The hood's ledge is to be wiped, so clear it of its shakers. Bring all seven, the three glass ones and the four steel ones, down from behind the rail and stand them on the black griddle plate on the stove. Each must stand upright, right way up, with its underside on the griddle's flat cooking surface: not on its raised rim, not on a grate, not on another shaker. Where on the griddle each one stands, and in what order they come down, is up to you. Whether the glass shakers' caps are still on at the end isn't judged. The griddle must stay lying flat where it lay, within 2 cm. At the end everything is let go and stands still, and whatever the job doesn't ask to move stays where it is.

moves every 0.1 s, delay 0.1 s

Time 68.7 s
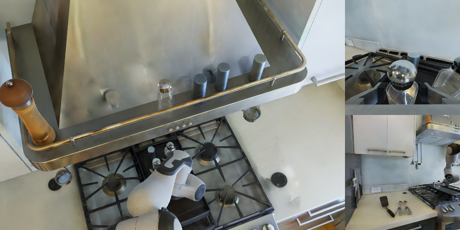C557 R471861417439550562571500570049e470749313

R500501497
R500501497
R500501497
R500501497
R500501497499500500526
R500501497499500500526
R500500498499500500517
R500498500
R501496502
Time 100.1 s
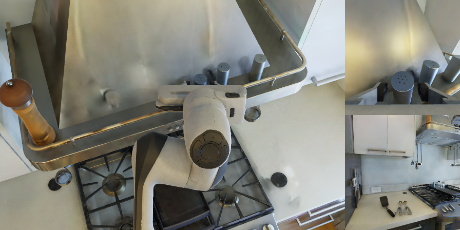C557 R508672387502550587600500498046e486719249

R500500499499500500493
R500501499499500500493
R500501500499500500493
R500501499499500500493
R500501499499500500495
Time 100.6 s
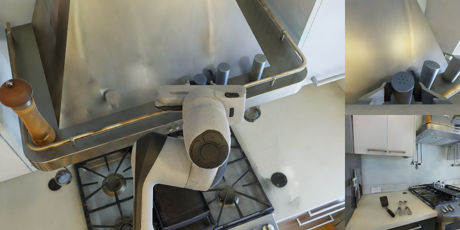C557 R508672387501550587600500498032e486719249

R501501499499500500493
R501501500500500500506
hold
R500499501
R500497501
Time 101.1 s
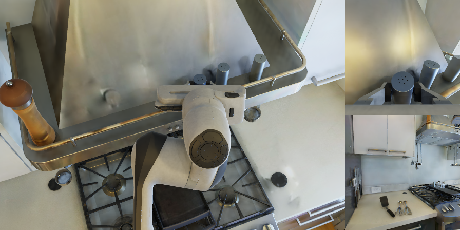C557 R507671386501550587600500499031e486719250

R498484504
R496470506
R497457504
R499450502
R504457489
R508467477
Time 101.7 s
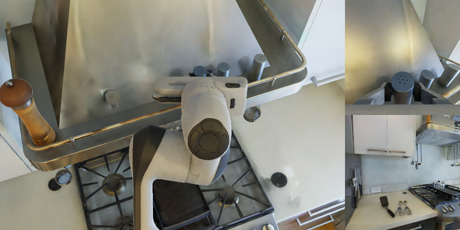C557 R507662386502551586600500498031e489719255

R512480465
R512489456
R510496449
R505508446501494500500
R502520446501492500500
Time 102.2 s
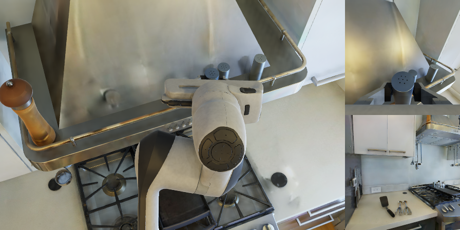C557 R513655376505551586600500495031e490719254

R498536456501489500500
R494547466501488501500
R491553474502487501500
R490556481503487501500
R489557484504487500500
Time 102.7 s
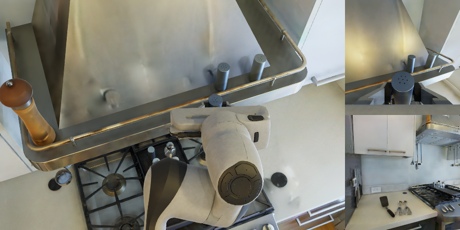C557 R514666365496553585600500504031e487720239

R489556485504487500500
R489556485505487501500
R489555485505487501500
R489554485505488501500
R489553486505488501500
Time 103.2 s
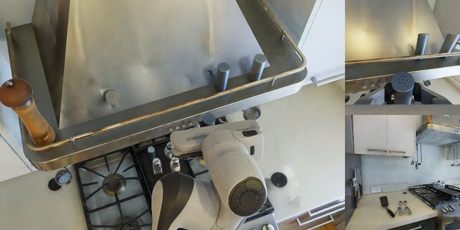C557 R512685365485554583598500518031e487723228

R488553487506488501500
R489552489506488502500
R489552490506489502500
R489552491506489502500
R488551492506490502500
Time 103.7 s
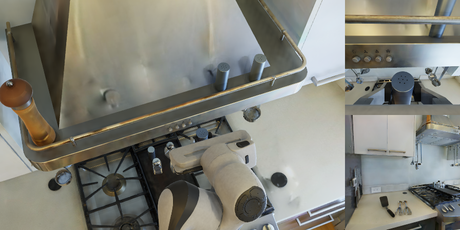C557 R509704366474554580595500530031e490726221

R488550494506490502500
R488549495506490502500
R488549496506490502500
R488548497505491502500
R488548498505491502500
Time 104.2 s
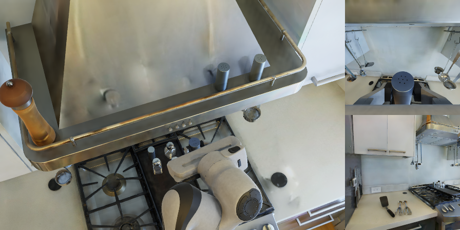C557 R504724370464555575590501543031e495727219

R489547499506491502500
R489547501506492502500
R490547503506492502500
R491548504505492502500
R492548507505493502500
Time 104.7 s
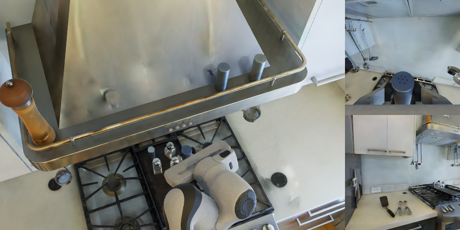C557 R500739372455554572585501553031e501727220

R493549509504493502500
R493550512504493502500
R493551513503494501500
R493551513503494501500
R493551513503494501500
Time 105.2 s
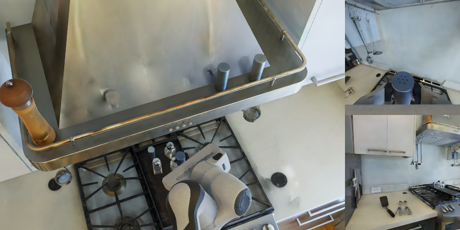C557 R495756375446553566578501563031e507726226

R494551513503495501500
R494551513503497501500
R495551513503498501500
R494552512503500501500
R495552512503501500500
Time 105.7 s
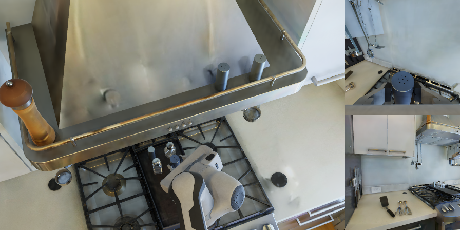C557 R491773381440552561572501569031e510723236

R495553512502502500500
R496553512502503500500
R496554512502503499500
R497555512501504499500
R497555512501504499500
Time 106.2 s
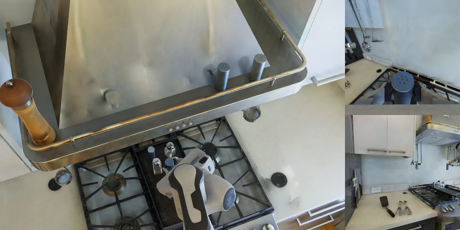C557 R486790386438550561571501571031e509721248

R498554513501504498500
R498553515501504498500
R498553516501503499500
R498554516500503499500
R499555516500503499500
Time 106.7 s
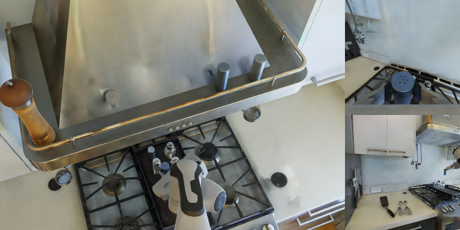C557 R482807390439550561571501570031e501720263

R499556516500503498500
R499556516501504498500
R499556516501504498500
R500557515501504498500
R501558514501504499500
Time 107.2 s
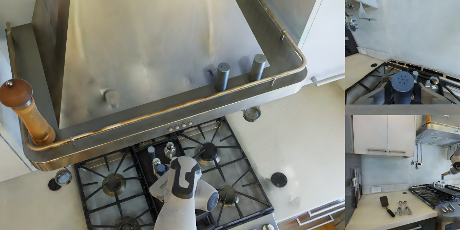C557 R477826396438550561571501571031e487724280

R501558513501504499500
R504558510501504499500
R508555507501504499500
R511548505501505499500
R513541504502505499500
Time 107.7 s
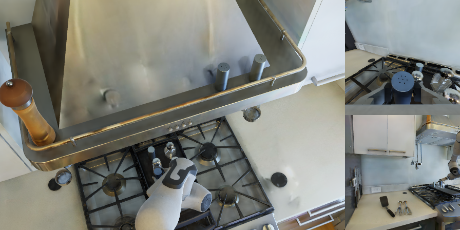C557 R474843399438551560570501572031e476731294

R513529503502505499500
R513524502502505500500
R513520501503506500500
R513518500503506500500
R513518499503506500500
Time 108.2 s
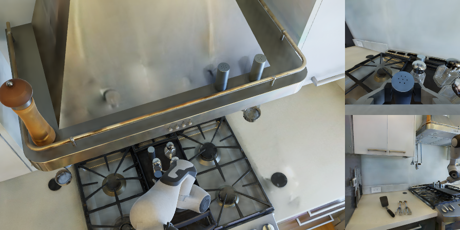C557 R474852400438552559570501572031e472736300

R513514499502505500500
R514514499502505500500
R514514499503505500500
R514515499503506500500
R513515499503506500500
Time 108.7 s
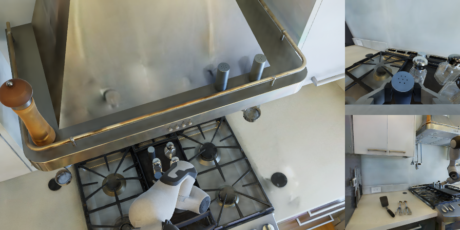C557 R474855400438552559570501572031e471738302

R513513499502506500500
R513510499502505500500
R514508499502505500500
R514507499503505501500
R514506499503505501500
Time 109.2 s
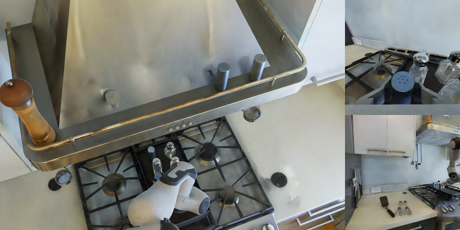C557 R474857400438552559570501572031e471739304

R512506498502505501500
R508504497501503500500
R502502496
R499501496
R498501496
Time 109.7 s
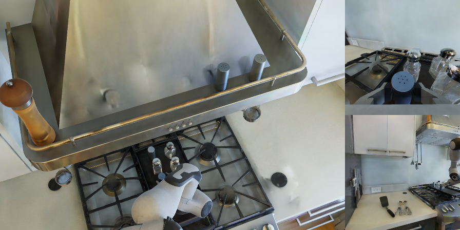C557 R477859401441550563573500568031e472740305

R498501496
R498501496499500500526
R498501496499500500526
R499500497500500500517
R500497500
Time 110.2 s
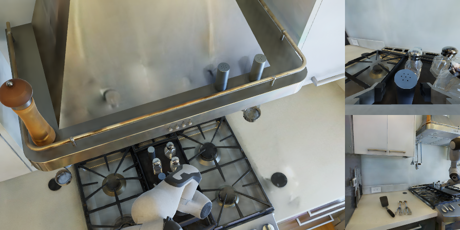C557 R477860399441550563573500569058e472740305

R501496502
R501495502
R505486497
R510477492
R519457482
R525441471
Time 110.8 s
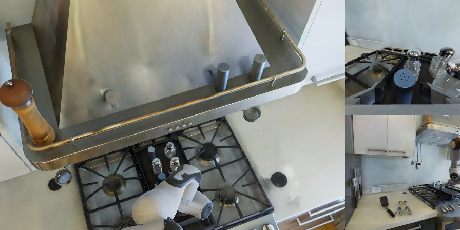C557 R478858399441550564573500568056e473738303

R526426465499502500500
R516439469498502502500
R512436468498504503500
R510434469497505503500
R513428471497507502500
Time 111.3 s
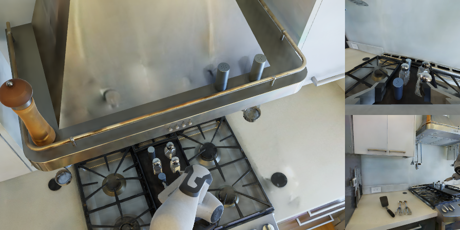C557 R488837392445550567576496565056e486726285

R514419472498509503500
R515414471499510504500
R515413470499510504500
R515414470500510504500
R516415471501510503500
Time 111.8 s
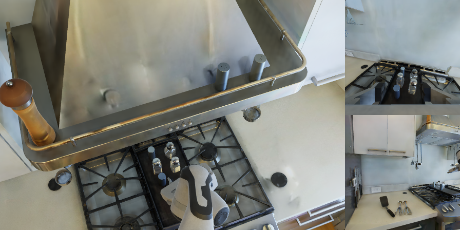C557 R494810386454552572584498554056e503720258

R518417472501511502500
R519419472501511502500
R520421473500512501500
R521423473500512501500
R522425474499513500500
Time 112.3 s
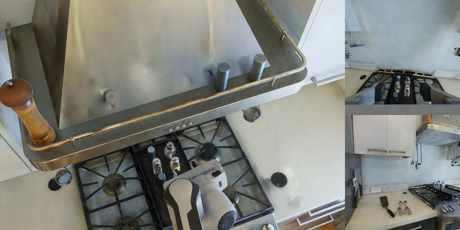C557 R501778378464550579591499542056e507724232

R521426474499512500500
R521425475499512500500
R521422477499512501500
R521421479499512501500
R520421481498513500500
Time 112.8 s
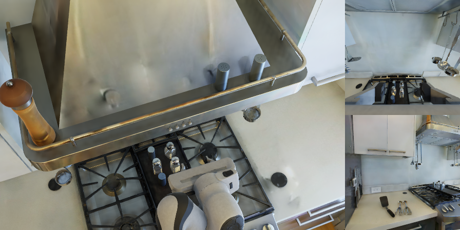C557 R508749370475549584596499529056e494728217

R520421483498513500500
R518420487497513500500
R518420489497513500500
R517419492497513500495
R517419495497514500495
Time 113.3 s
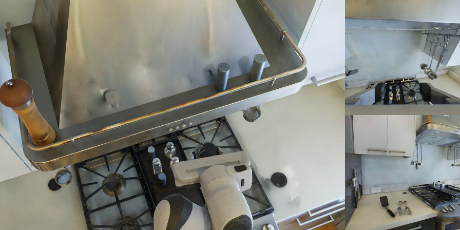C557 R513719364486548587599500516054e483729215

R517419501497514500500
R517419507497514500500
R518419512496514500500
R519418516496514500500
R519424524496513500500
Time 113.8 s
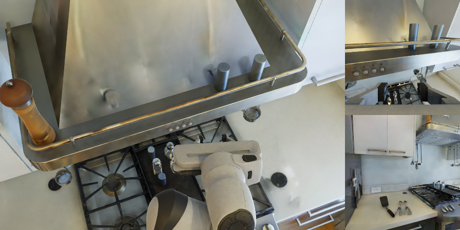C557 R515689360496547588600500504049e480727221

R518430531497512500500
R517448535497510500500
R516463535497509500500
R515478526497508500500
R513487516498507501500
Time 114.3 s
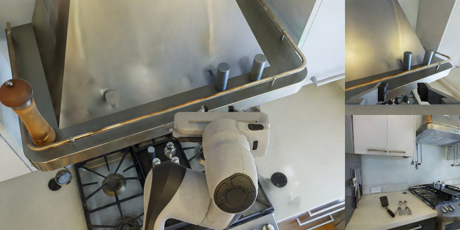C557 R517669368502548587600500498049e483721236

R511491507498507501500
R510493501498506500500
R509494499498506500500
R509495500498506500500
R508496502499505500500
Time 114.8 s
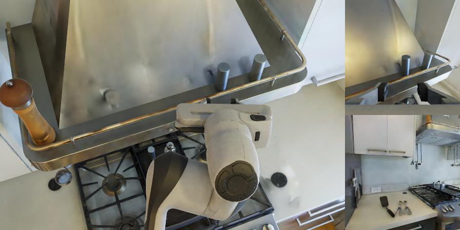C557 R519667370504549587600500495049e485720241

R505498504499503500500
R503499504
R501500503
hold
hold
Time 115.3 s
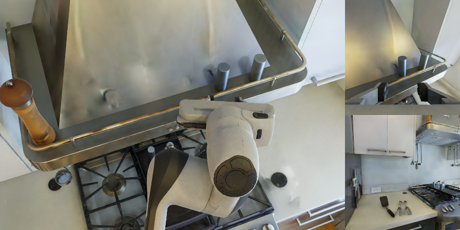C557 R521666371507550586600500492049e485720243

R499500498
R499500498
R499501498
R499501498
R499501498
R499501498
R499501498
R499501498
R499501498
R499501498
R499501498
R499501498
R500501498
R500503505
R500504512
R502507526
R503509540
R505507538
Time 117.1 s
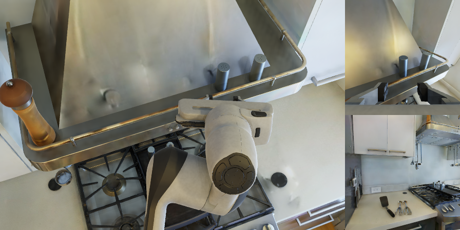C557 R520667373507551586600500492049e485720244

R506505542
R507502541
R506498534
R505496533
R504496530
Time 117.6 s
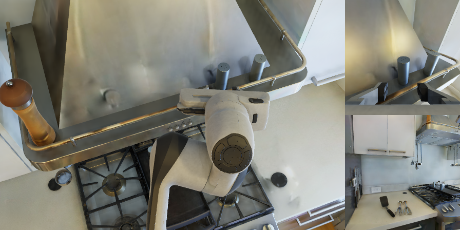C557 R521672384507552585600499492049e487719250

R503496529
R503496528
R503496526
R503496525
R503496524
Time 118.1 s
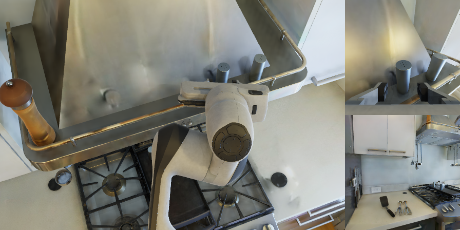C557 R522673389507552585600499492049e489719254

R502496523
R502496522
R502495520
R501494517
R501494515
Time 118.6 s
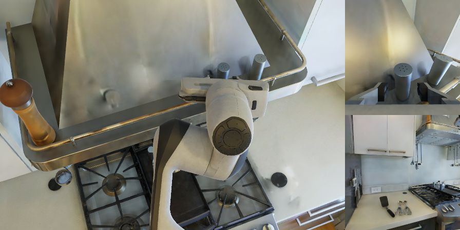C557 R522673392507552585600499492049e490719257

R501494514
R501495514
R501495514
R501497513
R501498510
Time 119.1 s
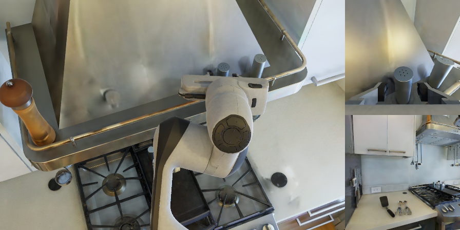C557 R522672394507551586600500492049e490719258

R501498505
R501498500
R501498497
R501499496
R500501496
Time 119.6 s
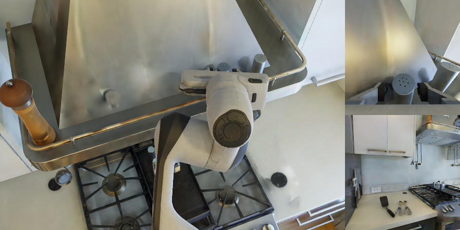C557 R522671396507550586600500492049e492719261

R500502497
R499502497
R499502497
R499502497
R499502497
R500502497
R500502497
R499502497
R499502497
R499502497
R499502497
R499501497
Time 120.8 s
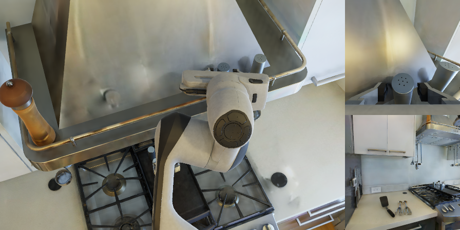C557 R523672396507550586600500492049e491719261

R500501498
hold
hold
hold
hold
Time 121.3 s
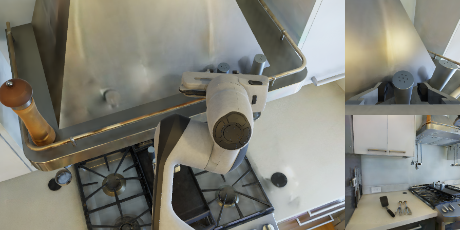C557 R522672395507550586600500492049e491719260

hold
R500499501500500500495
R500499501500500500495
R500499501500500500493
R500499501500500500493
R500499501500500500493
R500499501500500500493
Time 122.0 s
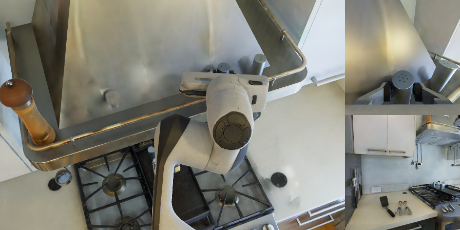C557 R523672395507550586600500492032e491719260

R500499501500500500493
R500499501500500500495
R500499501500500500495
R499491501501500500506
R499483501502500500500
R498469501504500500500
